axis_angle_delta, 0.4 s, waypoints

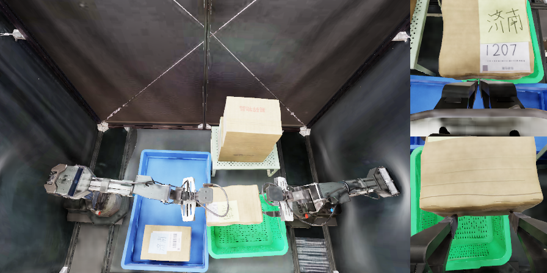R -27 -233 270, -4 60 -80, 100 3 -2, 64. L -27 7 257, 1 -56 -83, -100 -4 1, 0. Camera -166 8 1139, 44 -1 -90, 1 -100 2

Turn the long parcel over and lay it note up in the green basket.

right position: -2.3 -3.6 -2.6; rotation: -0.88 -0.44 0.20 4.6
left position: -1.9 -5.4 -1.0; rotation: 0.71 -0.37 0.60 2.7
